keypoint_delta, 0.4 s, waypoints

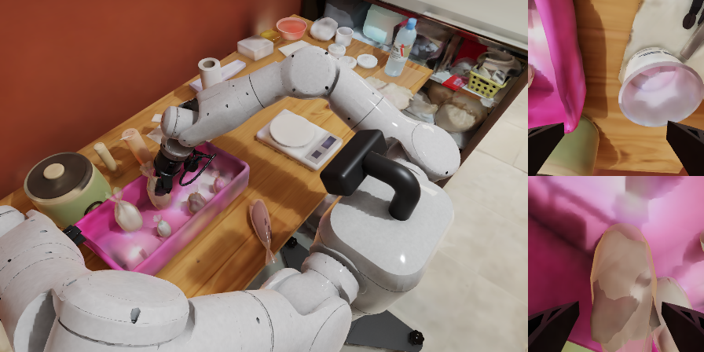R -316 753 522, -49 87 -8, 17 0 -99, 64. L -454 661 253, -34 91 25, -58 0 -81, 89. Camera 868, 0 81 59, 100 0 0

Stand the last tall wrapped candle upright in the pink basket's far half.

R510392500495500526504500475 L500500500497500497503500504
